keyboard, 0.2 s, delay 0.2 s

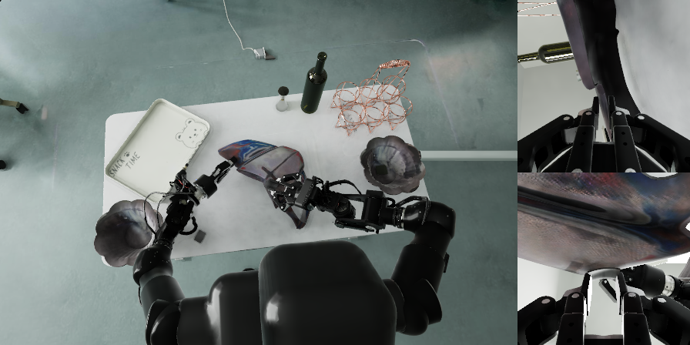R 32 1050 295, -77 48 42, -44 8 -89, 27. L -104 1091 397, 66 19 73, -23 97 -5, 14. Camera 1166, -1 95 31, 100 1 0

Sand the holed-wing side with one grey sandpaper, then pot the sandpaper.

R> d4 w5 k1 e2 j2 x27 L> s1 x14
